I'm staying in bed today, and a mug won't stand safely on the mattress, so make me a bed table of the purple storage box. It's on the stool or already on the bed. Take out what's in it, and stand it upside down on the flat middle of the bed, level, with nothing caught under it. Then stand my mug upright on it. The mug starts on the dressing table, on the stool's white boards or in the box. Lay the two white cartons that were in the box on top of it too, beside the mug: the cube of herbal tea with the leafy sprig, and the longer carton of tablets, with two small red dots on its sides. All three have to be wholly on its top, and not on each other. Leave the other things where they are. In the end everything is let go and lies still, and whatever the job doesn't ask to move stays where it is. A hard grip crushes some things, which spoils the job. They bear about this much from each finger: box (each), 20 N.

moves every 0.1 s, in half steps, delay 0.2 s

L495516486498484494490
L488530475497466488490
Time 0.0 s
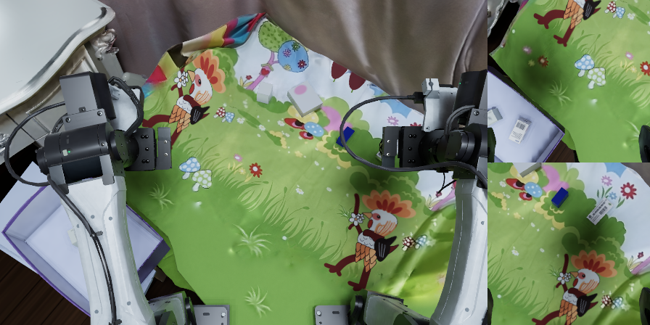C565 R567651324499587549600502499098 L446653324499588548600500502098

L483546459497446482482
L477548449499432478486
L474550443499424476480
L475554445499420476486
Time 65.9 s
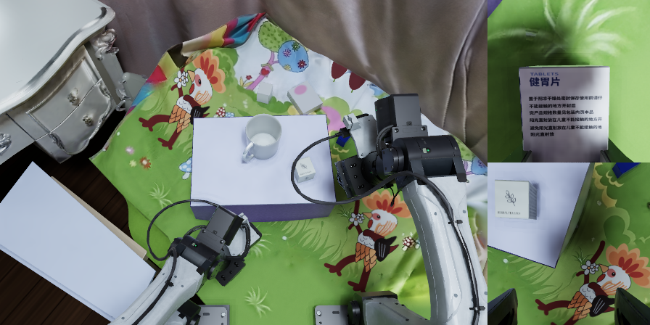C565 R548674320487594531594501534066 L485725290522596518568498426033

L509452519510500493508
L505476510506500496500
L505480510
L505480510
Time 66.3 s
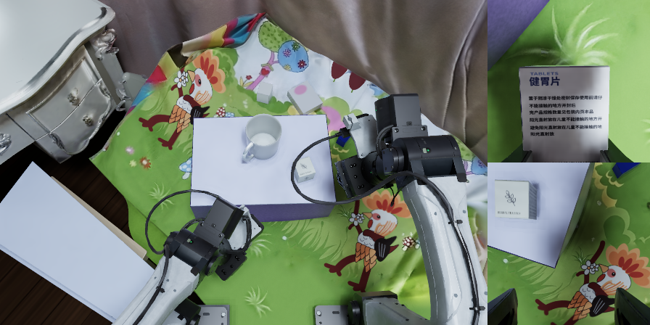C565 R548674320487594531594501534066 L486717291524595520568499426033

L505480510
L504482508
L504488506
L502494502
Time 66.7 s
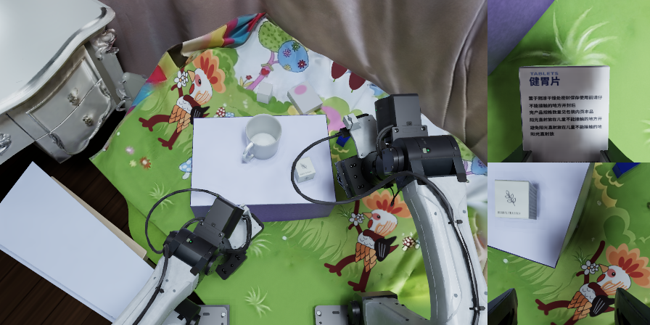C565 R548674320487594531594501534066 L486715292524595521568499426033

hold
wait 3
L494468504500492500500
L487436509500482500500
L482406531504470498500
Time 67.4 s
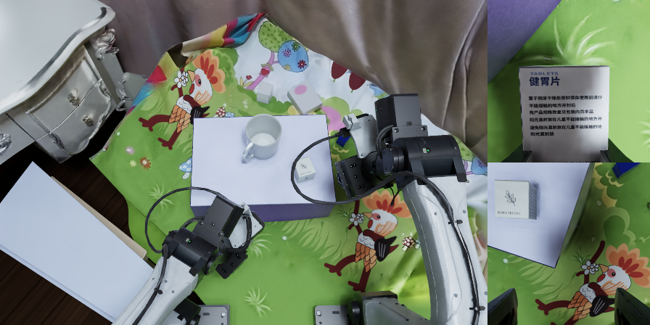C565 R548674320487594531594501534066 L486714292525595521568499426033

L477396548504458498500
L473418576502450500500
L470444598500446502500
L467476612496446504500
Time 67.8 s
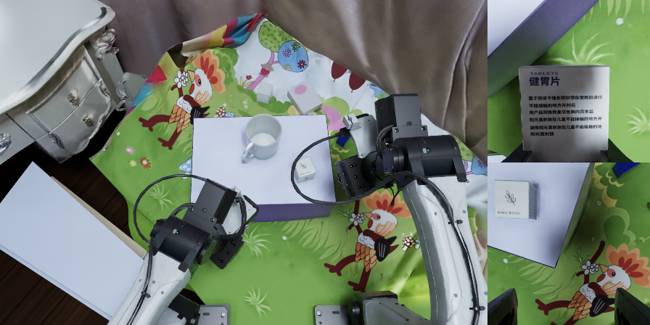C565 R548674320487594531594501534066 L484697297524594526577498436033

L467496618496450504500
L476504622500454504500
L481510619500456504500
L487532587498466504500
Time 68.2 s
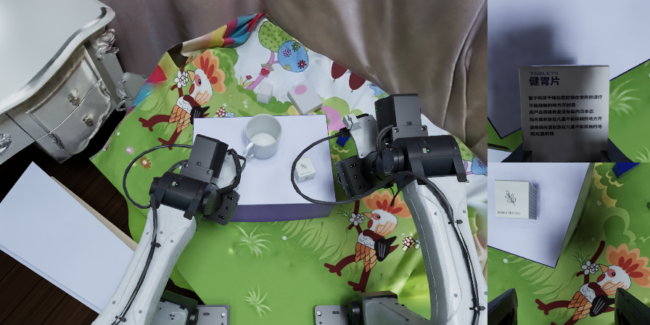C565 R548674320487594531594501534066 L481692315517594530590498457033

L488552557498474504500
L488554525498482504500
L486556507496488504500
L485552491490490505500
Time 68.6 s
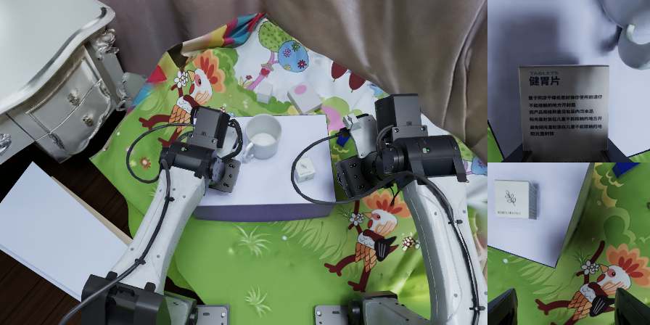C565 R548674320487594531594501534066 L481695330513593534595498469033

L485544489490492507500
L487534491492492504535
L487534491492492504535
L487532491492492504518
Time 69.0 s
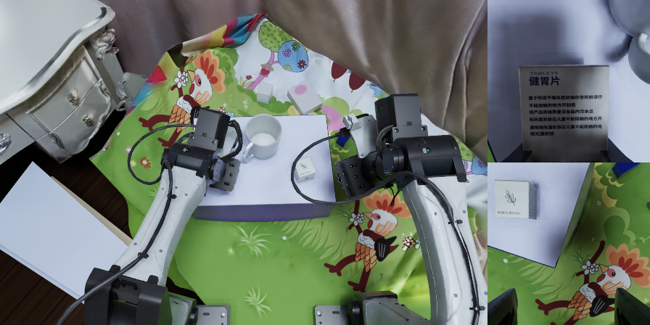C565 R548674320487594531594501534066 L480697331512593535596498471041

L487532491492492506500
L489492487492494504500
L491450487496496504500
L485408485
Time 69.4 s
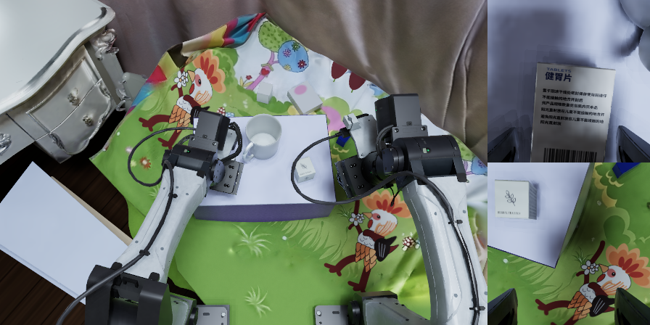C565 R548674320487594531594501534066 L479700330511594533596498473067

L480378495512500497500
L449380479514500497500
L428390464516504497500
L421408457514508497500
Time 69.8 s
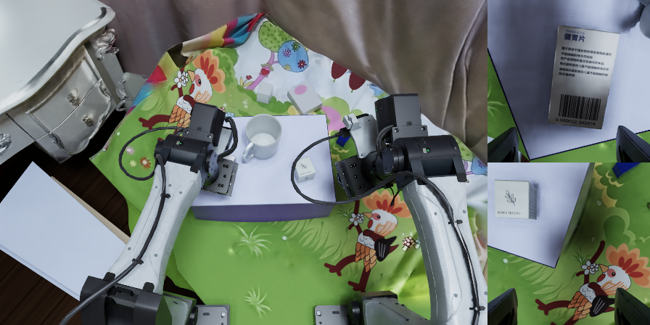C565 R548674320487594531594501534066 L475690325507596527597499477067

L431418456512512497500
L464440476512516497500
L494458494512518497500
L510472501510516497500
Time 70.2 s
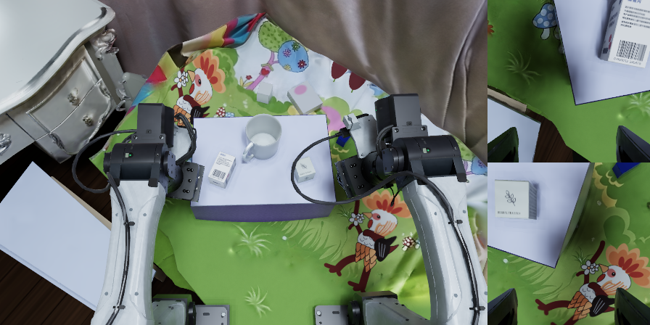C565 R548674320488594531594501534066 L460679317505596528598500482067

L510476501508512498500
L508476501508510498500
L508476501508508498500
L506480500506506498500
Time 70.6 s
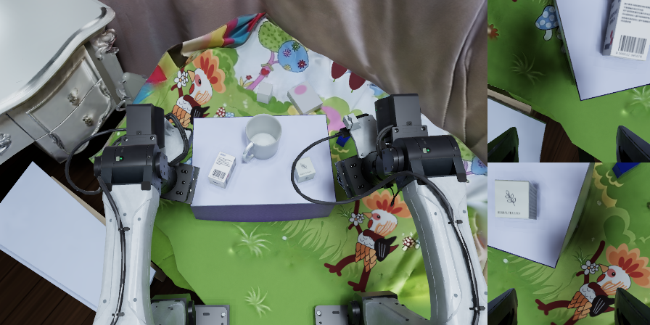C565 R548674320488594531594501534066 L459677317507595529597500478067

L504486498
L502492500
hold
hold
